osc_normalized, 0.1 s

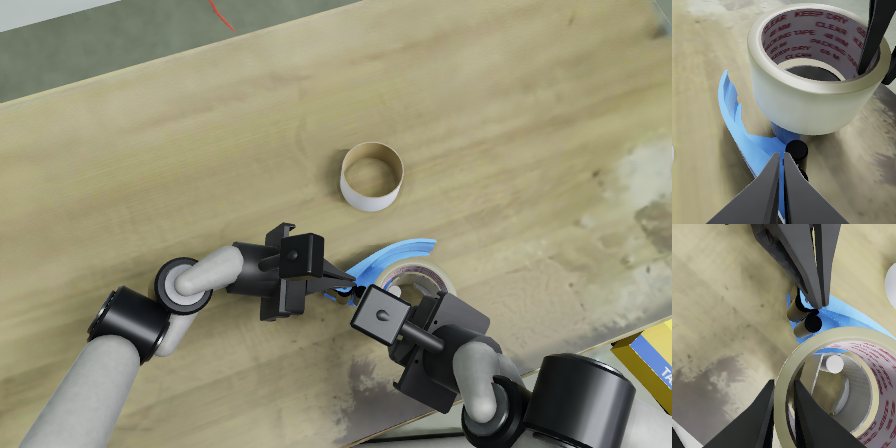R 336 74 98, 38 40 -83, 85 -52 14, 12. L 402 123 64, -8 -91 -40, -99 10 -4, 3. Camera 252 166 726, 32 -5 -95, -7 -100 4

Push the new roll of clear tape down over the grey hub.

[0.006, -0.009, -0.010, 0.000, 0.000, 0.000, 1.00, 0.002, 0.002, 0.000, 0.000, 0.000, 0.000, 0.94]
